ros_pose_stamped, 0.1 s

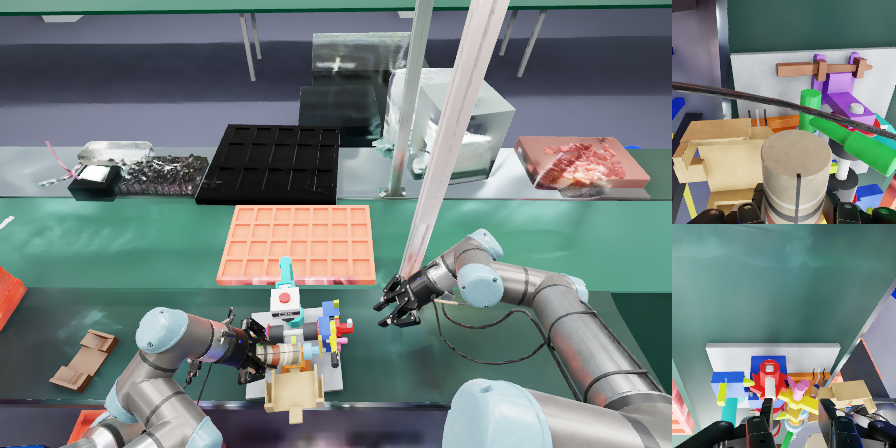R 388 -78 163, -20 68 -70, -97 -22 6, 41. L 279 183 145, 23 -48 -85, 97 14 19, 48. Camera -59 10 974, 68 4 -73, 5 -100 0
right_pose: {position: {x: 0.3881, y: -0.0778, z: 0.1626}, orientation: {x: -0.713, y: 0.587, z: 0.318, w: 0.217}}
right_gripper: {position: 0.0407}
left_pose: {position: {x: 0.2792, y: 0.1829, z: 0.1446}, orientation: {x: 0.647, y: 0.711, z: -0.102, w: 0.257}}
left_gripper: {position: 0.0484}

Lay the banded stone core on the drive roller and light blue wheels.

right_pose: {position: {x: 0.3882, y: -0.0779, z: 0.1627}, orientation: {x: -0.713, y: 0.586, z: 0.318, w: 0.217}}
right_gripper: {position: 0.0403}
left_pose: {position: {x: 0.2803, y: 0.1705, z: 0.1446}, orientation: {x: 0.647, y: 0.710, z: -0.103, w: 0.259}}
left_gripper: {position: 0.0079}
